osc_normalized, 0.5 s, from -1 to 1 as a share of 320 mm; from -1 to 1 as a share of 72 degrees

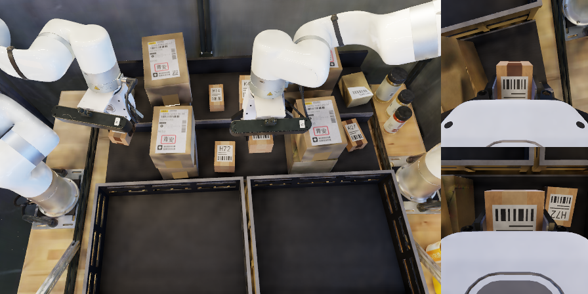R 90 -58 198, -18 1 -98, 0 100 1, 60. L 128 316 192, -18 4 -98, 24 97 0, 48. Camera -321 50 988, 43 0 -90, -4 -100 -2

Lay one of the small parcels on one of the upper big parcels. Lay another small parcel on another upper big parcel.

[0.023, -0.267, 0.248, -0.013, 0.001, 0.006, -0.21, -0.060, -0.218, 0.231, 0.019, -0.004, 0.076, 0.05]
